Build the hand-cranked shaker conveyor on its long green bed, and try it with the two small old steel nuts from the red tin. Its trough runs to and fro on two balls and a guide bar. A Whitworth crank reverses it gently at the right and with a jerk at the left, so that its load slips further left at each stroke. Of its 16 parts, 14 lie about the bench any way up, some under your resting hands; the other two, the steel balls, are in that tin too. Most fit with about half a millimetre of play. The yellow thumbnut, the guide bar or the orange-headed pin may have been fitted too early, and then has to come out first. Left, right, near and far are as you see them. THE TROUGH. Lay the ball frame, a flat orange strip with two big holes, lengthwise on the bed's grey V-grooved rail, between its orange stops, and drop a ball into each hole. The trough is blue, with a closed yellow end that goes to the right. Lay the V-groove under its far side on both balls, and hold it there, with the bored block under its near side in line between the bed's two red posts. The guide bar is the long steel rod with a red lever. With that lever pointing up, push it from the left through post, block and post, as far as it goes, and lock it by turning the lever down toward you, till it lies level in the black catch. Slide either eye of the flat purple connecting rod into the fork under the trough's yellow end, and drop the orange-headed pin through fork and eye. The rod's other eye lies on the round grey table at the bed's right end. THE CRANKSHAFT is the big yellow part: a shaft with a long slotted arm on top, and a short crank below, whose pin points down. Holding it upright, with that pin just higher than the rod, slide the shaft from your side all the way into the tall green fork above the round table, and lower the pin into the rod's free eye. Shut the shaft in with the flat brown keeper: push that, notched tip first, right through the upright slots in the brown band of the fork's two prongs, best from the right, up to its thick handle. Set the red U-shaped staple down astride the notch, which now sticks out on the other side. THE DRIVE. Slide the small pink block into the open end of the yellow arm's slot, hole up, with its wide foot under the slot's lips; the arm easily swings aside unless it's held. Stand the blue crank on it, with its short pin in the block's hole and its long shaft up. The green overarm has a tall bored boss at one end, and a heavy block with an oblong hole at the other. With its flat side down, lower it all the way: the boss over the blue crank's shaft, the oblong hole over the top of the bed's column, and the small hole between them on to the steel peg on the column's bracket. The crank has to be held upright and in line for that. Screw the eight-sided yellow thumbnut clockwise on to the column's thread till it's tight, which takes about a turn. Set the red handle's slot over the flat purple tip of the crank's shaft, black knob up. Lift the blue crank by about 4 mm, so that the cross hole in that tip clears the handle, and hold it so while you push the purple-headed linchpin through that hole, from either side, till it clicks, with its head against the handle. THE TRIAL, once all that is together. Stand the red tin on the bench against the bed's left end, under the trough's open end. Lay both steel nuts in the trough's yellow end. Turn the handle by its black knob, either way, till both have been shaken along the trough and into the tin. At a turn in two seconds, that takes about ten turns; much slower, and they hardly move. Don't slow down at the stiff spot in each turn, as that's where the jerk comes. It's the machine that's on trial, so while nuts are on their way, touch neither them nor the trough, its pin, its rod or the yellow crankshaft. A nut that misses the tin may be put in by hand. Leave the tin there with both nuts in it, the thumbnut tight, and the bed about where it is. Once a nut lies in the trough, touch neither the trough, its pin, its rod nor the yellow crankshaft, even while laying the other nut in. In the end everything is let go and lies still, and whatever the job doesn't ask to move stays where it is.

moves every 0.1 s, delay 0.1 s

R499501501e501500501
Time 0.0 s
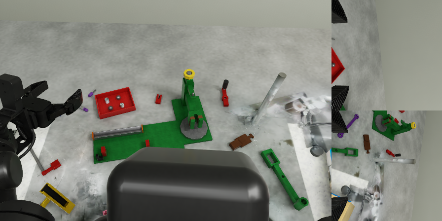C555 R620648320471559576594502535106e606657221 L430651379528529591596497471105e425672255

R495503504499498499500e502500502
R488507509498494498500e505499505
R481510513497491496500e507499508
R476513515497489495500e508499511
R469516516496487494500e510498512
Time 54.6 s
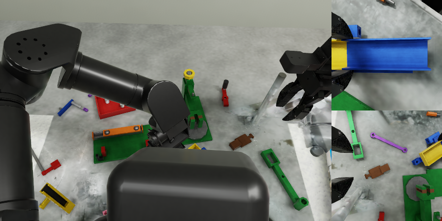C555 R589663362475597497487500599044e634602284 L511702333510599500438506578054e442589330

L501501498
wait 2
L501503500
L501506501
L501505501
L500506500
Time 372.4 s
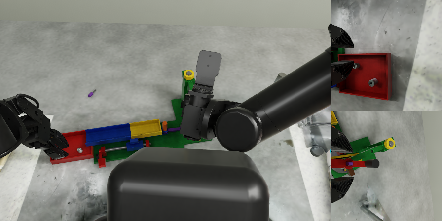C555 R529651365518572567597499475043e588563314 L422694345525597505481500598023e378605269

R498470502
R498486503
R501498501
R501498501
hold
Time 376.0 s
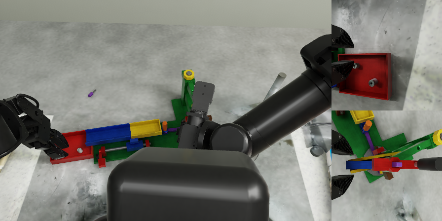C555 R526680353512586549597500476035e587580322 L422694345525597505481500598023e378605269

R500502502
R500502501
R501503501
R500503501
R500503502
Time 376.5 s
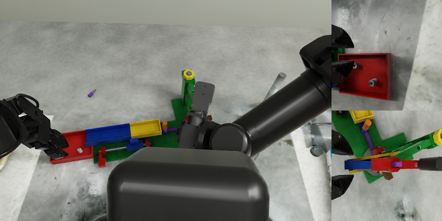C555 R526681353512586549597500476035e587581322 L422694345525597505481500598023e378605269

R500502502
R501502502
R501502501e501506501
R501503501e501506501
R501503501
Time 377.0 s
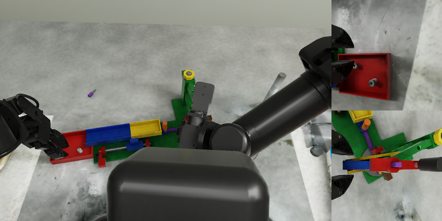C555 R526682354512586549597500476035e588582323 L422694345525597505481500598023e378605269

R500502502
R500502502
R500501501501500500472
R500501500501500500472
R500501499500500499479
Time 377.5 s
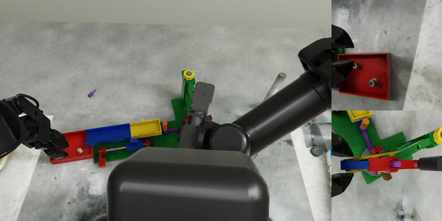C555 R526683355512586550597501475023e588583323 L422694345525597505481500598023e378605269

R500501498500500499491
R500501498500500500491
R500501498500500500491
R501501499
R500501499
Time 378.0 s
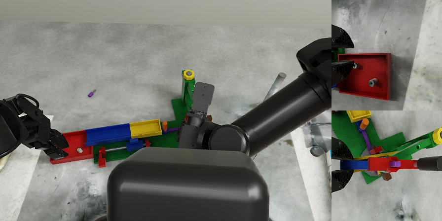C555 R526683355512586550597501475017e587583323 L422694345525597505481500598023e378605269

R500501499
R500500499
hold
R500499500
R500498500
R500498500
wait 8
L497500504500499501500e500498503
L489498513501497502500e501495508
L478494526503493504500e502492513
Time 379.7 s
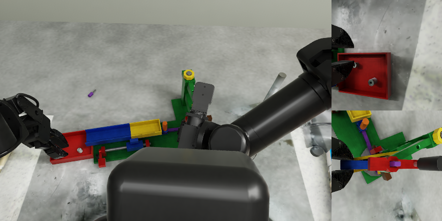C555 R526683355512586550597500475017e587583323 L422694347525597505480500598023e378604270

L469490538504490507500e504490520
L464485550506489508500e506489527
L464481559507487507500e509489532
L466478565508485507500e512490537
L474475570510485506500e516493541
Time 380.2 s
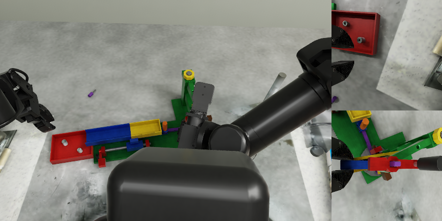C555 R526683355513586550597500475017e587583323 L406687370511598519462487592023e382599282

L484475570510484503500e520497543
L492479568509483500500e524501544
L503485564508484497500e528506544
L512494556507483495500e530512542
L519504546505483492500e532517538
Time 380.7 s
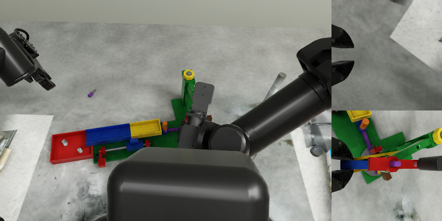C555 R526683355513586550597500475017e587583323 L402676405502593537438472573023e394599303

L525514535501483490500e533520534
L527524524499483489500e534522530
L532531514497485488500e532523524
L530536504495486488500e529523519
L529536498494487489500e526521515
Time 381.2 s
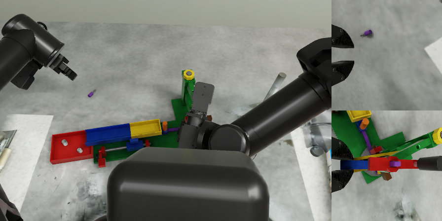C555 R526683355513586550597500475017e587583323 L417687419508592537414487550023e411609318

L526533494494490490500e522517511
L520527493495493492500e516513507
L511517494497495496500e510508504
L505508497498498499500e505504502
L502502499
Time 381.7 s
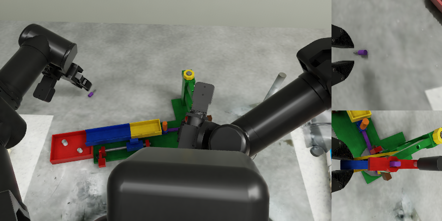C555 R526683355513586550597500475017e587583323 L425697416514594532409499541023e418615322

hold
hold
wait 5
L500511500500500500508
L500521500500500500508
L502528500500500500506
